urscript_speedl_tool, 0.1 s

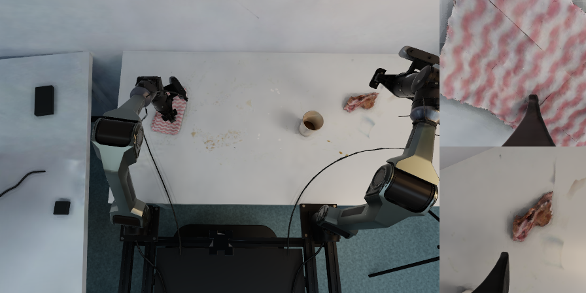R 512 725 408, 19 88 44, 92 0 -40, 100. L -179 945 425, 10 99 5, 52 -1 -85, 51. Camera 964, 1 96 30, 100 -1 0

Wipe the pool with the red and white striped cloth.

speedl(in_tool([0.000, 0.000, 0.000, 0.00, 0.00, 0.00]), a=5) # right
rq_move(0) # right
speedl(in_tool([-0.096, -0.071, -0.013, 0.00, 0.00, 0.00]), a=5) # left
rq_move(127) # left
